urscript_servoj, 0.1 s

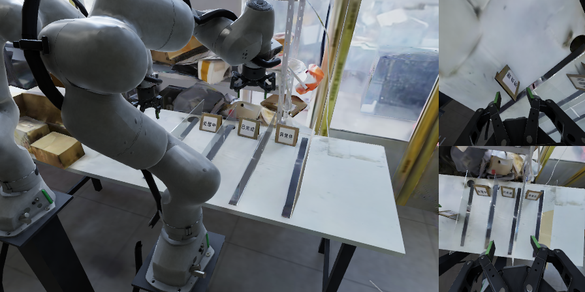R joints -29 -39 9 -150 24 129 -44, 419 -401 342, 38 9 -92, 21 -98 -1, 88. L joints -53 13 29 -127 -9 137 -68, 500 81 126, -1 0 -100, 78 -62 -1, 67. Camera -494 -577 775, 78 25 -57, 31 -95 0
servoj([-0.4980, -0.6771, 0.1631, -2.6201, 0.4155, 2.2554, -0.7598]) # right
rq_move(0) # right
servoj([-0.9178, 0.2298, 0.5069, -2.2093, -0.1641, 2.3950, -1.1801]) # left
rq_move(60) # left

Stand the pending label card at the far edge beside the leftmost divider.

servoj([-0.9748, 0.2004, 0.5509, -2.2822, -0.1592, 2.4451, -1.5434]) # left
